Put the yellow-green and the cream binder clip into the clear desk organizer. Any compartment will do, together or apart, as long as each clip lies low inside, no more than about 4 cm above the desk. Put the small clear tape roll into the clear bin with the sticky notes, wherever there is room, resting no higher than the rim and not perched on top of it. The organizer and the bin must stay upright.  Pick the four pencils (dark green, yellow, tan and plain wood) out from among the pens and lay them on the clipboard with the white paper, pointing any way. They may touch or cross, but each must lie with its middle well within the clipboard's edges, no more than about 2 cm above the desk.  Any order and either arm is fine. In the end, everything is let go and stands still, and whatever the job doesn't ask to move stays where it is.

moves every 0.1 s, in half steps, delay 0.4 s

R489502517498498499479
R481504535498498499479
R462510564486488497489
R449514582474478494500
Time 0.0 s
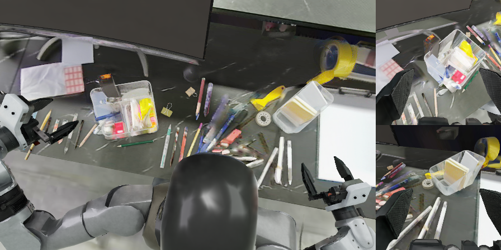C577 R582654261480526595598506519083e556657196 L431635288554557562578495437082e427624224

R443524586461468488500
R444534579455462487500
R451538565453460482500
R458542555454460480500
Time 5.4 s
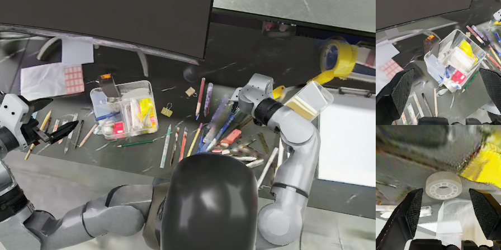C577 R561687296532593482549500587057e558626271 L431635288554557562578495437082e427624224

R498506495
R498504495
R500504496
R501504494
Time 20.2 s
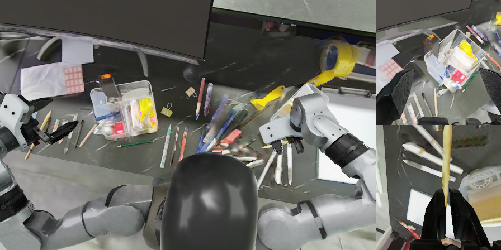C577 R574667273514596477485525596006e582606244 L431635288554557562578495437082e427624224

R618534468530560499495
R599528475536554495495
R583524480536548491495
R557524488529540490495
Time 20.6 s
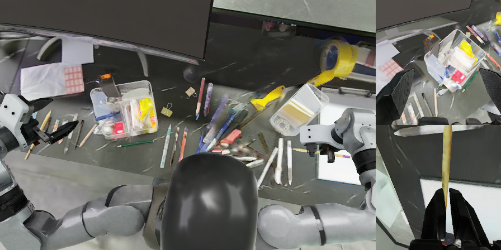C577 R598675265504597476521523595006e586610237 L431635288554557562578495437082e427624224

R543528490524536492495
R524532492513526495495
R517534493506518496495
R508520497503510499495
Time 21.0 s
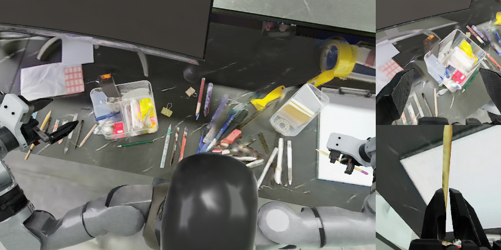C577 R614681261503600493549505587006e587613234 L431635288554557562578495437082e427624224

R510506494503508499495
R509498491501506498495
R507500490
R508500488
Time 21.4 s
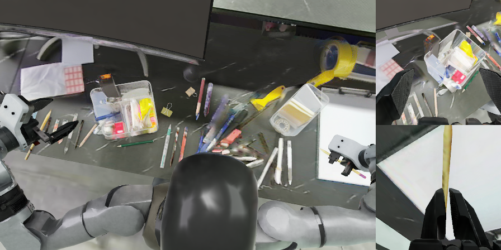C577 R617687261505600500558497582006e587615234 L431635288554557562578495437082e427624224

R507498490
R506498492
R504500495
hold
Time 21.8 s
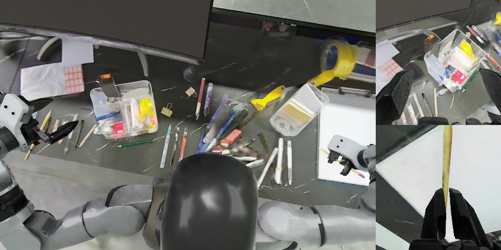C577 R617687261505600501558497581006e587616234 L431635288554557562578495437082e427624224

hold
hold
hold
R500500500499500502515
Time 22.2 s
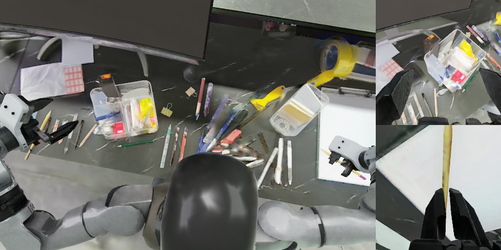C577 R618687260505600500560497580006e587616234 L431635288554557562578495437082e427624224

R500498500499500502515
R496480503501498503511
R493464505
R465446525500490518500
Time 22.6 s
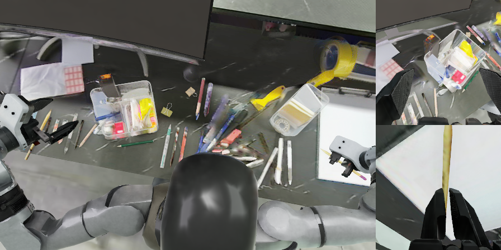C577 R618687260506600500560496580006e587616234 L431635288554557562578495437082e427624224

R443440544497484530500
R415436561498478541500
R398436568498476546500
R383444568495476547500
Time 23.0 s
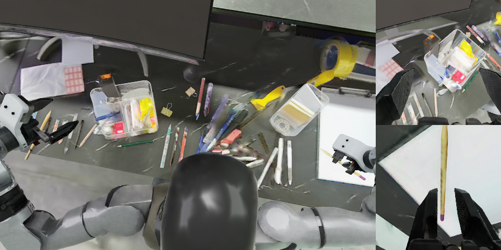C577 R617683261503600501561497580019e587614233 L431635288554557562578495437082e427624224

R376450562494474544500
R368462552493474537500
R360470541493472532500
R354482531493468523500
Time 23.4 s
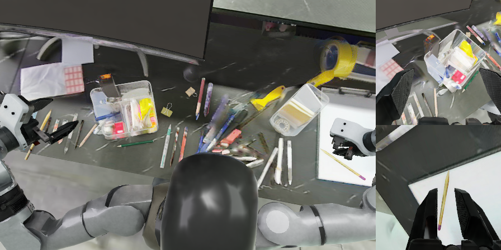C577 R603672270480598497549513586019e586612237 L431635288554557562578495437082e427624224

R351488523496466518500
R348496515498468513500
R349500509502468510500
R350504503506470505500e480506541
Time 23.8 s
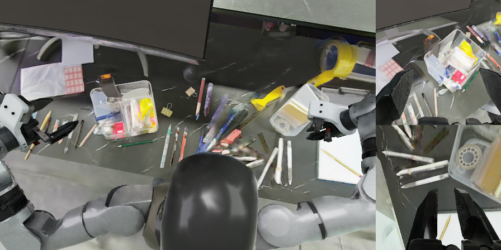C577 R580667279461591487531526592019e584611244 L431635288554557562578495437082e427624224

R352506499510470503500e475512548
R351506496518472500500
R353504496523474498500
R359506489526480497500
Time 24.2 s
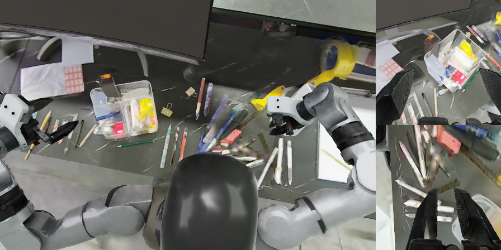C577 R555668281458588478511529595019e581610250 L431635288554557562578495437082e427624224

R362506486528482498500
R375506486530486499500
R385504489531490500500e423532549
R395500491534494499500e420540541
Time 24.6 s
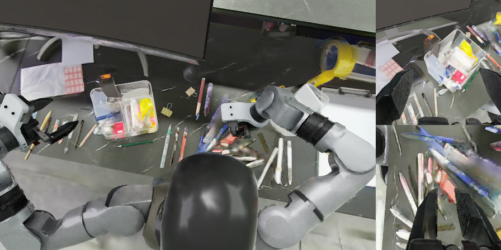C577 R530671281463590479496521598019e574612260 L431635288554557562578495437082e427624224

R399498493534494499500
R404496496536496500500
R407500495533500500500
R409502496535502501500
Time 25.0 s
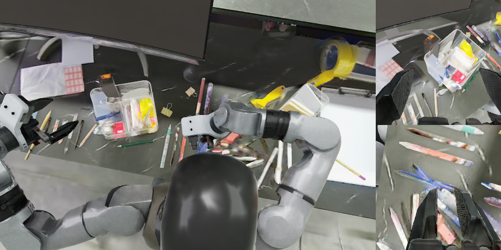C577 R508675278466594491488505599019e560616270 L431635288554557562578495437082e427624224

R406502497536502500500e397510492
R411504497536504500500e401498483
R417510497533504500500
R432516498526506501500
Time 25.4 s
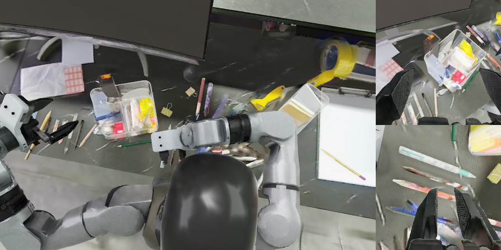C577 R490677275468594509485486598019e543623274 L431635288554557562578495437082e427624224

R442516505523504502500
R463518511516504503500
R477520515510502503500
R487510514507500503500
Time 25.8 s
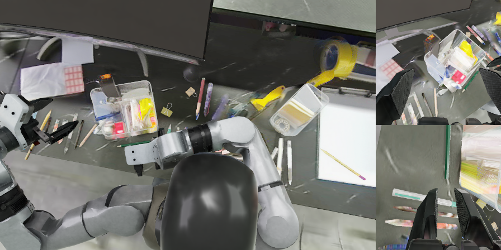C577 R475679274469591528485466593019e526626271 L431635288554557562578495437082e427624224

R488502503505496504500
R489496499502496505500
R488494497
R489494495
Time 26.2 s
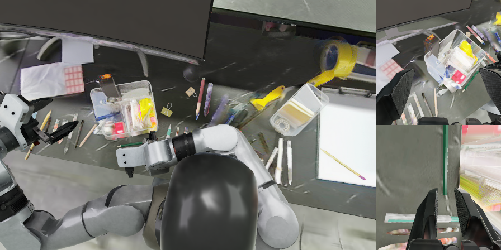C577 R470683275471589536488460591019e519627268 L431635288554557562578495437082e427624224

R489494495
R491494496
R493496497
R495496497
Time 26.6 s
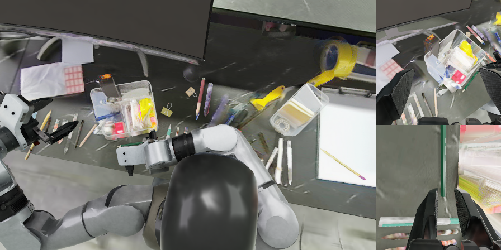C577 R470684276471589536488459590019e519628268 L431635288554557562578495438082e427624224

hold
hold
hold
hold
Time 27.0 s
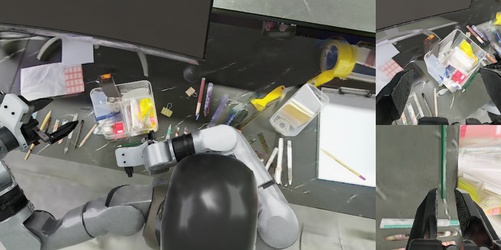C577 R469683276469588536487458590019e519628268 L431635288554557562578495438082e427624224

R499508502495500496493
R498516504489500490493
R500524509493500492500
R503528517498502495500
R505524513
R503520512
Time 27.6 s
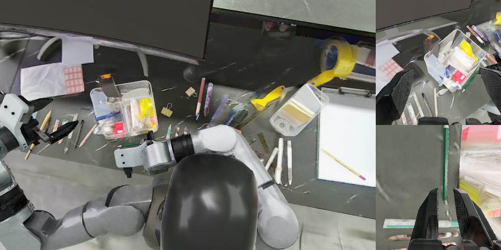C577 R468683275469588535486460590017e518627268 L431635288554557562578495438082e427624224

R505516509
R505512509
R504508506
R506508505
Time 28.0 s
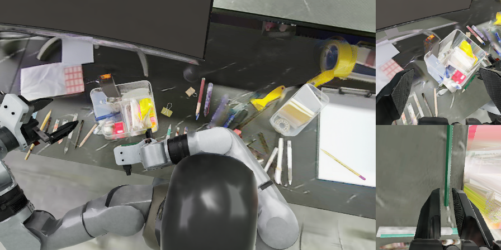C577 R467687276471590531485463592013e517627267 L431635288554557562578495438082e427624224

R507508503
R508508502
R510508503
R510508503
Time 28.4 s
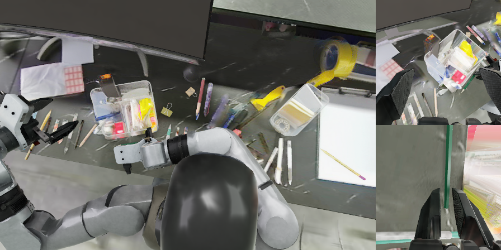C577 R467688277470590532485463592013e517628266 L431635288554557562578495438082e427624224

R510508503
R509508504
R509508504499502497487
R510508503499502497487
R510510498497502496495
R510510498498502495495
R510510498496502494495
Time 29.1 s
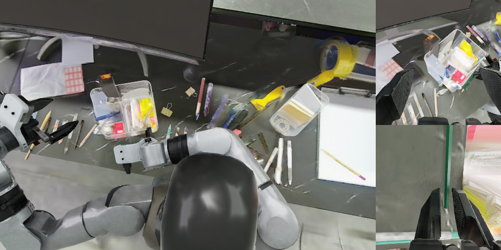C577 R467688277470590533485462591010e516628266 L431635288554557562578495438082e427624224

R511510496496500494495
R511510496
R512510499
R512510499
R512510499
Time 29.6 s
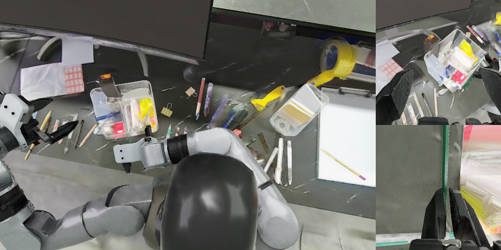C577 R466688278470589533485461591004e516627266 L431635288554557562578495438082e427624224

R512512499
R513512500
R513512500
R507498495497502496515
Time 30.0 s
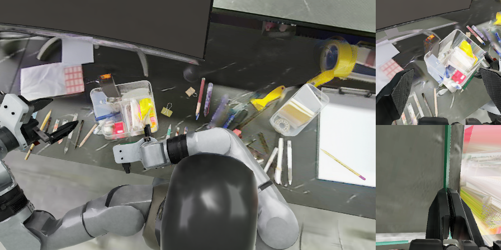C577 R466688277470590533485462591000e516627266 L431635288554557562578495438082e427624224

R502484492497502496515
R501484494497502496511
R498492495
R504502497
R505502498
R507502499
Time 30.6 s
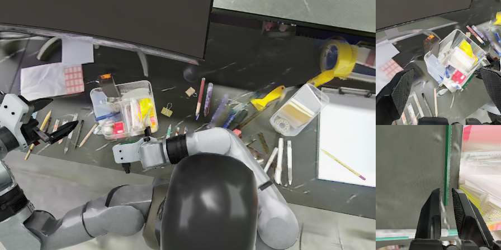C577 R466686277471590533484462591014e516626266 L431635288554557562578495438082e427624224

R505502498
R504502502
hold
hold
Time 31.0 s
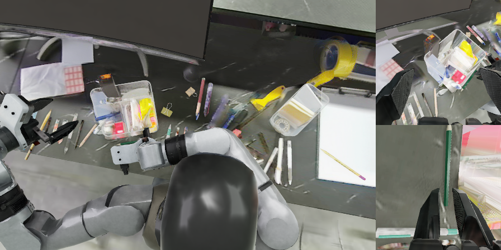C577 R466685276471590532484462591014e515626266 L431635288554557562578495438082e427624224

hold
hold
R496506505
R491510509
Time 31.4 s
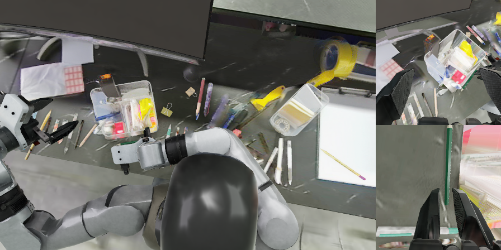C577 R466686276472590532484463592014e515626266 L431635288554557562578495438082e427624224

R492512512
R493510514
R497508510
R498506508
R501502498500504500500
R501502489496508498500
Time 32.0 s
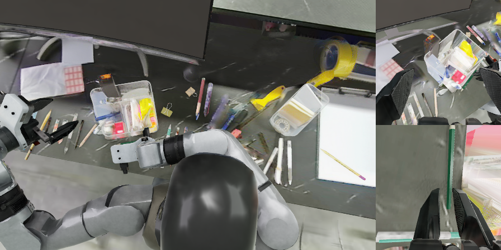C577 R465687277472591530485465592014e515626265 L431635288554557562578495438082e427624224

R505502476486516497500
R506504465475522497500
R507504459463522498500
R508504461461522499500
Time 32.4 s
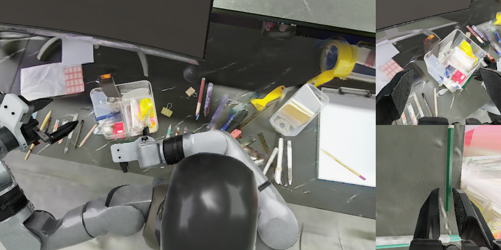C577 R465688277472591531485464592014e514627265 L431635288554557562578495438082e427624224

R506504465465516499500
R503504475471512499500
R503504484483506498500
R502504487491502500500
